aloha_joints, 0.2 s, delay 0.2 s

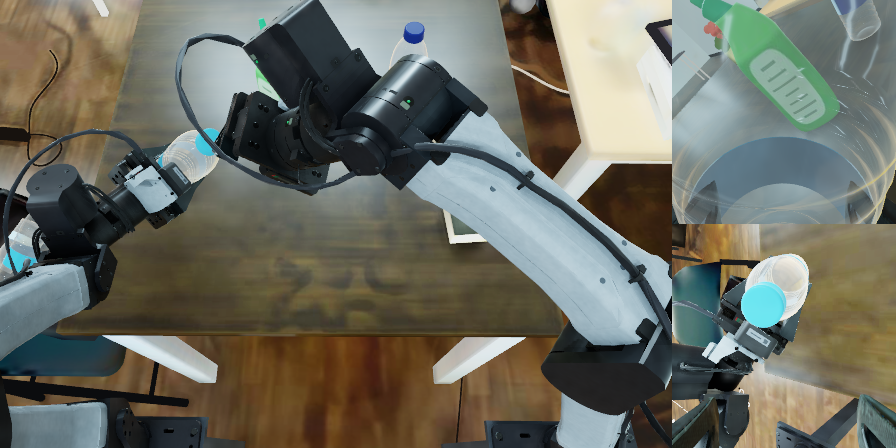R joints 52 114 129 -61 -9 62, 295 113 304, 30 64 -71, 0 -75 -67, 68. L joints 7 84 28 39 41 48, 384 247 148, 80 -56 -22, -57 -59 -58, 60. Camera -3 7 749, 43 1 -90, 1 -100 -1
[0.123, 1.469, 0.494, 0.679, 0.713, 0.831, 0.61, 0.913, 1.994, 2.259, -1.071, -0.155, 1.089, 0.69]

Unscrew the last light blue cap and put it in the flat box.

[0.108, 1.371, 0.440, 0.612, 0.664, 0.932, 0.51, 0.916, 2.041, 2.259, -1.048, -0.150, 1.093, 0.70]
